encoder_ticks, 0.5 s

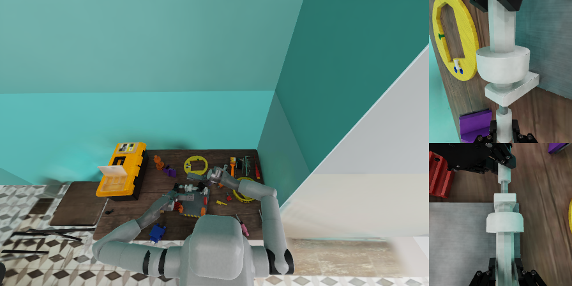R joints 77 9 -96 -70 53 44 29, 453 133 69, 6 49 -87, 99 -14 0, 24. L joints -28 70 57 -117 21 38 -27, 471 278 64, 71 -6 -70, -69 10 -72, 18. Camera -48 -1 1192, 64 1 -77, 0 -100 -1
2926,2156,960,1248,2656,2545,2376,24,1733,2846,2700,712,2286,2476,1741,18

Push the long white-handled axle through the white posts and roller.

2926,2156,960,1248,2656,2545,2376,0,1728,2832,2706,708,2300,2498,1732,0
